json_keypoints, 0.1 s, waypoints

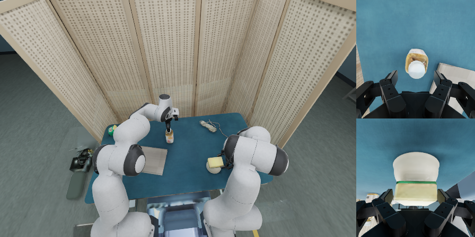R 351 -350 80, 1 78 -62, -100 1 -1, 85. L 629 18 210, 0 0 -100, -100 1 0, 70. Camera -50 -19 1123, 64 -4 -77, -10 -100 -3
{"right": {"points": [349.8, -443.8, 154.8, 403.2, -349.9, 80.8, 298.6, -349.3, 80.1]}, "left": {"points": [628.6, 17.8, 329.9, 584.1, 18.2, 209.7, 674.0, 17.7, 210.1]}}

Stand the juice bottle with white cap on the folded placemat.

{"right": {"points": [347.1, -469.7, 192.6, 399.9, -375.7, 118.3, 295.3, -374.9, 118.7]}, "left": {"points": [627.5, 18.3, 302.8, 582.7, 17.7, 182.8, 672.3, 18.2, 182.8]}}
